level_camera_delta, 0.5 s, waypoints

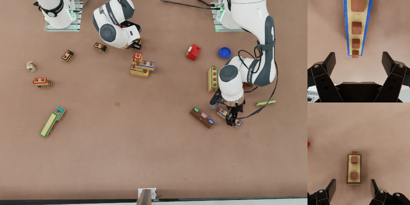R -100 1001 682, 21 87 45, 91 -1 -41, 66. L 435 992 253, 42 87 -28, 57 -1 82, 80. Camera 1050, 1 95 32, 100 -2 0

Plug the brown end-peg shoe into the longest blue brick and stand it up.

R505518510500500500499 L509527485499501501499
